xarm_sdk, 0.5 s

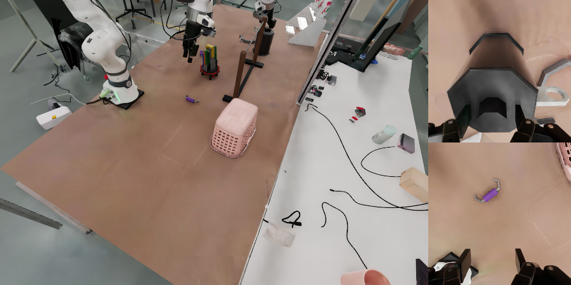R 348 -351 291, -10 -31 -95, 79 -60 11, 63. L 558 462 181, 11 32 -94, -94 33 1, 60. Camera 861 -1149 871, -22 54 -81, 89 44 6
right.set_servo_cartesian([348.1, -350.6, 291.4, 173.4, 17.9, 50.9])
right.set_gripper_position(605)
left.set_servo_cartesian([557.6, 462.0, 181.0, 179.6, 19.7, -109.4])
left.set_gripper_position(583)

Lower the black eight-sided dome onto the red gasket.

right.set_servo_cartesian([348.2, -350.6, 291.5, 173.4, 17.9, 50.9])
right.set_gripper_position(604)
left.set_servo_cartesian([558.9, 462.9, 180.5, 180.0, 19.5, -109.2])
left.set_gripper_position(0)
